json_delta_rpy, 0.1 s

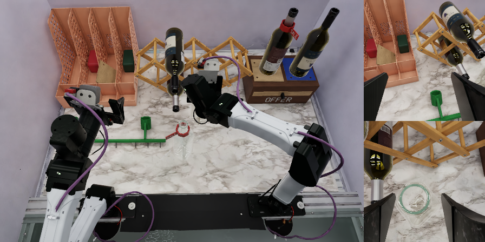R 365 -40 214, 90 -6 -43, -6 -100 1, 62. L 250 256 339, 98 -20 0, -20 -98 0, 86. Camera -170 42 941, 49 -1 -87, -1 -100 0

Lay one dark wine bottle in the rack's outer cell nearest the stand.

{"right": {"position": {"x": -12.5, "y": -3.0, "z": 4.6}, "rotation": {"roll": 0.1, "pitch": 0.6, "yaw": 0.0}, "grip": 0.72}}
